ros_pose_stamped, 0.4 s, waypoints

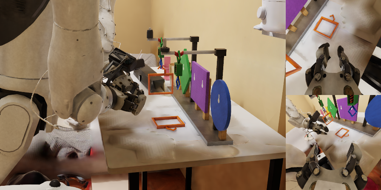R 270 -177 156, 52 83 -21, 76 -56 -33, 100. L 312 59 55, 50 -61 -61, -82 -57 -10, 25. Camera 215 -1115 445, 10 95 -29, 99 -10 0
right_pose: {position: {x: 0.2702, y: -0.1767, z: 0.1563}, orientation: {x: -0.735, y: -0.251, z: -0.491, w: 0.394}}
right_gripper: {position: 0.0995}
left_pose: {position: {x: 0.3121, y: 0.0589, z: 0.0553}, orientation: {x: 0.786, y: -0.435, z: 0.408, w: 0.161}}
left_gripper: {position: 0.0246}

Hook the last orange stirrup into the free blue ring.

right_pose: {position: {x: 0.2751, y: -0.2274, z: 0.1763}, orientation: {x: -0.700, y: -0.278, z: -0.550, w: 0.362}}
right_gripper: {position: 0.0997}
left_pose: {position: {x: 0.3245, y: 0.0326, z: 0.0553}, orientation: {x: 0.779, y: -0.495, z: 0.355, w: 0.149}}
left_gripper: {position: 0.0244}
